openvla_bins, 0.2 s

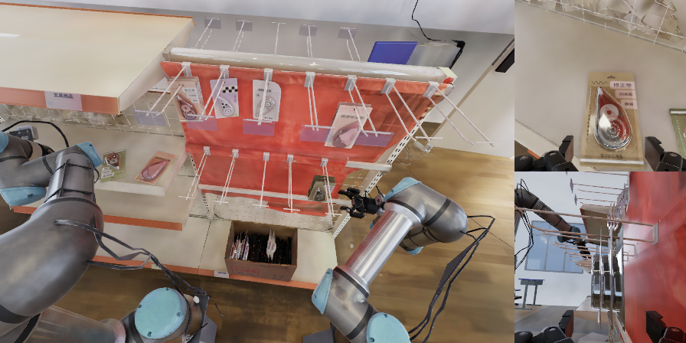R 381 129 1006, -97 -21 -9, 12 -79 60, 77. L -712 -34 809, -23 11 97, 94 -25 25, 77. Camera 1478, 3 -64 -77

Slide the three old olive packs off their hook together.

123 127 128 128 128 127 225 128 127 132 128 130 128 226
